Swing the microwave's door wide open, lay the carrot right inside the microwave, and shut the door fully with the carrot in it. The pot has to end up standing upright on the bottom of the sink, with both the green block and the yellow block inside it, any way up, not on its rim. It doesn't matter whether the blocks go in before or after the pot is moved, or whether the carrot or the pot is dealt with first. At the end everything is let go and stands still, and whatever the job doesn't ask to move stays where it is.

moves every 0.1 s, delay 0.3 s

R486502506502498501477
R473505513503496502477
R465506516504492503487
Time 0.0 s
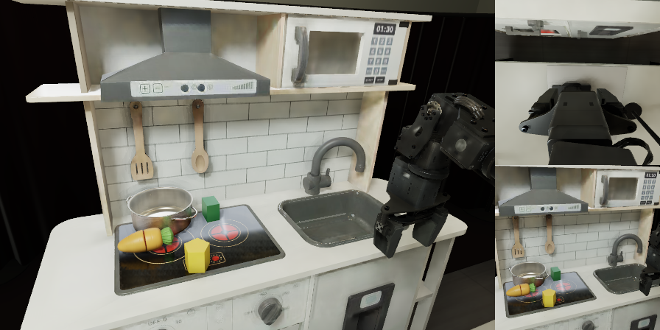C522 R548557330499600507408501462051

R476505512502493502500
R476505512503494501500
R470505515504496502500
R464506517504493503500
R476505512502495501500
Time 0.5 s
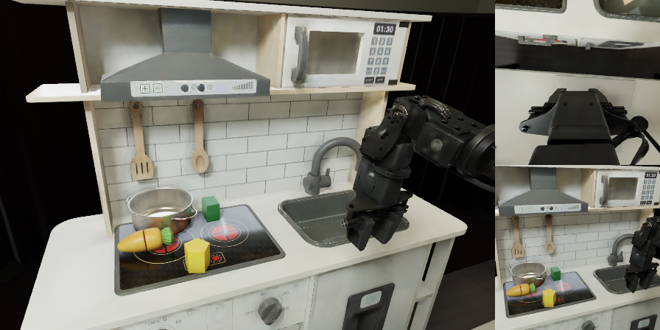C522 R537558335494599512409499458029

R477505512502496501500
R470505516504495502500
R465507518505494502500
R476506512503496501500
R477506512503496501500
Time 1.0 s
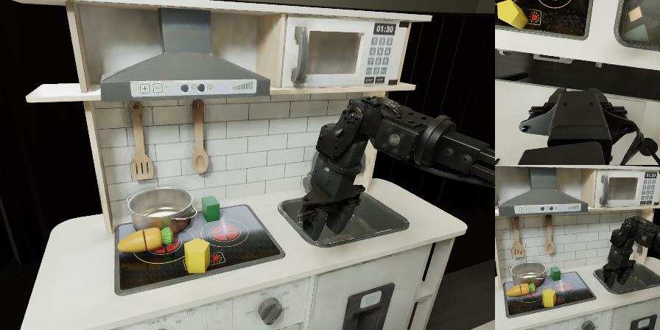C522 R524559340488598515413497451029

R471505516505495502500
R465507518505494502500
R476507512503496501500
R476507512503496501500
R470506515504495502500
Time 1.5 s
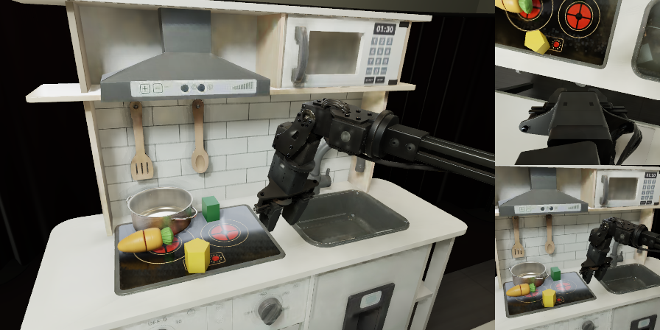C522 R508560347481596521417496444029

R465508518504495502500
R476508513503496501500
R477507513504496501500
R471506515505495502500
R465508517505494502500
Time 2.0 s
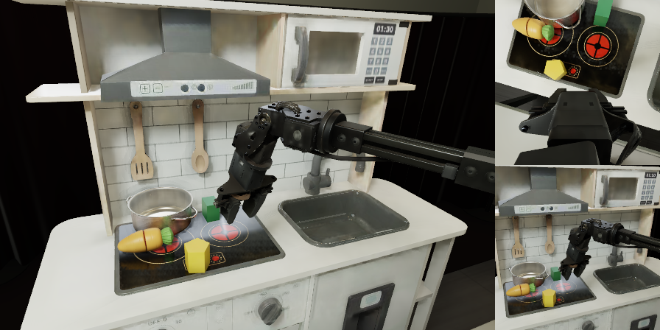C522 R495562353476594523421495439029

R476508512503495500500
R476508512503495500500
R470507515505495502500
R465508517505494502500
R476509512504495500500
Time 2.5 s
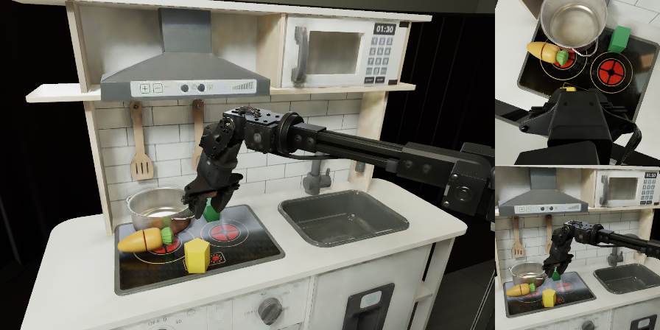C522 R482563359470591527424494435029

R476508513504495501500
R470507515505494502500
R466509517505494502500
R476511512503495500500
R479509510503495500500
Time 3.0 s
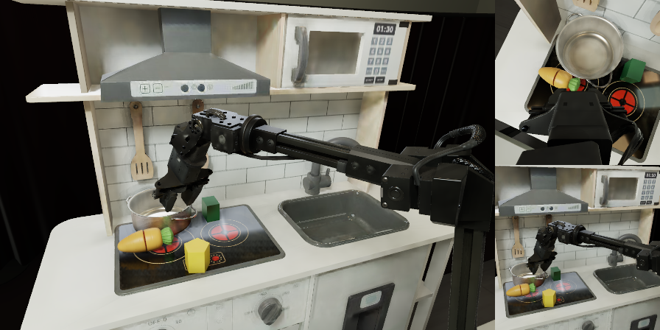C522 R470563365464588530429495430029

R481506510503496501500
R482507509503497501500
R485508507503497500500
R488507506502497500500
R490505505502497500500
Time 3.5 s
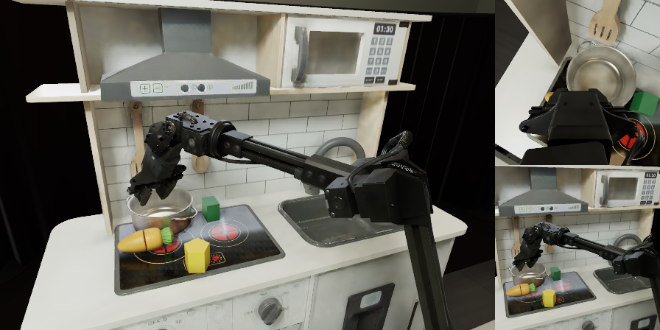C522 R458565370459585533433496426028

R491505505502497500500
R492504505502497500500
R492505505502498500500
R492505505
R494506503501498500500
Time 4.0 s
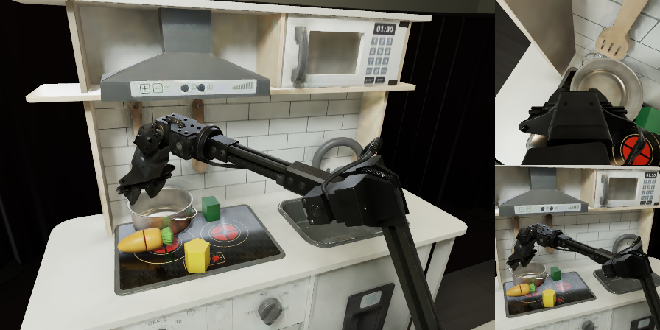C522 R453565373457584534435497424028

R497505502
R499504501
R499504501
R500504502
R499504501
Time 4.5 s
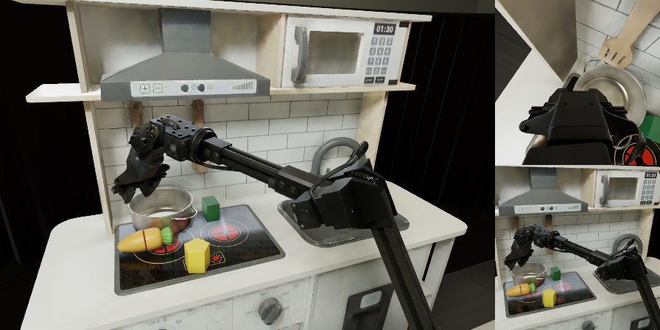C522 R451566373456583534436497423028

R500503501
hold
R500502500
hold
hold
R498506498
